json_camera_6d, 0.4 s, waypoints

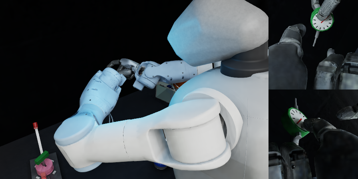R -124 -83 1170, -91 37 18, 5 54 -84, 16, tips -50 -81 195, -47 -102 195, -27 -76 98, -7 -80 92, 11 -87 83. L -135 -38 1118, 13 -50 86, -10 85 51, 61, tips -56 62 200, -55 133 200, -22 76 100, -3 78 94, 16 85 83. Camera 797, 0 -84 -55
{"right": {"position": [-0.124, -0.083, 1.170], "rotation": [0.411, 0.754, 0.513, 0.055, 0.541, -0.839], "gripper": 0.016, "thumb": [-0.050, -0.081, 0.195], "index": [-0.047, -0.102, 0.195], "middle": [-0.027, -0.076, 0.098], "ring": [-0.007, -0.080, 0.092], "little": [0.011, -0.087, 0.083]}, "left": {"position": [-0.135, -0.038, 1.118], "rotation": [0.986, 0.155, -0.060, -0.103, 0.853, 0.512], "gripper": 0.061, "thumb": [-0.056, 0.062, 0.200], "index": [-0.055, 0.133, 0.200], "middle": [-0.022, 0.076, 0.100], "ring": [-0.003, 0.078, 0.094], "little": [0.016, 0.085, 0.083]}}

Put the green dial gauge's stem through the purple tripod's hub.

{"right": {"position": [-0.058, -0.136, 1.179], "rotation": [0.646, 0.390, 0.656, 0.293, 0.668, -0.685], "gripper": 0.000, "thumb": [-0.050, -0.081, 0.195], "index": [-0.047, -0.102, 0.195], "middle": [-0.027, -0.076, 0.098], "ring": [-0.007, -0.080, 0.092], "little": [0.011, -0.087, 0.083]}, "left": {"position": [-0.135, -0.038, 1.118], "rotation": [0.986, 0.156, -0.059, -0.105, 0.853, 0.512], "gripper": 0.063, "thumb": [-0.055, 0.062, 0.200], "index": [-0.055, 0.132, 0.200], "middle": [-0.022, 0.076, 0.100], "ring": [-0.003, 0.078, 0.094], "little": [0.016, 0.085, 0.083]}}
